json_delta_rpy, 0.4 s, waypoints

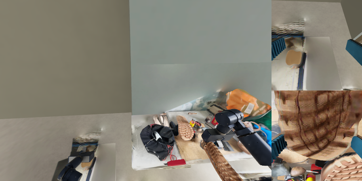R 498 -516 88, 2 2 -100, -7 100 2, 85. L 572 415 -137, 74 0 -68, 2 -100 3, 91. Base. Camera 145 1 758, 85 0 -53, 0 -100 0

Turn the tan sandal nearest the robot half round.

{"right": {"position": {"x": 2.9, "y": -31.7, "z": -3.8}, "rotation": {"roll": 1.2, "pitch": 1.9, "yaw": -29.8}, "grip": 0.49}, "left": {"position": {"x": -0.1, "y": 0.0, "z": -0.2}}, "base": {"forward": -0.1, "left": 0.0, "turn_left": 0.0}}
